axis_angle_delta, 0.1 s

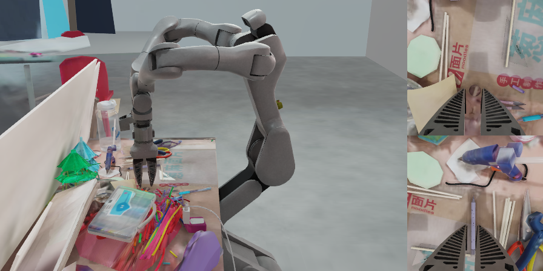R 273 -173 36, 1 0 -100, 13 -99 0, 20. L 268 33 28, 0 0 -100, -100 -6 0, 35. Base. Camera 274 1745 845, -13 -93 -34, -99 14 0

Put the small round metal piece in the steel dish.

right position: 0.0 0.0 0.0; rotation: -0.62 0.10 0.78 0.1; gripper: 2.0
left position: -0.1 0.0 -0.4; rotation: -0.01 0.91 0.41 0.1; gripper: 3.6
base: 0.0 0.0 0.0
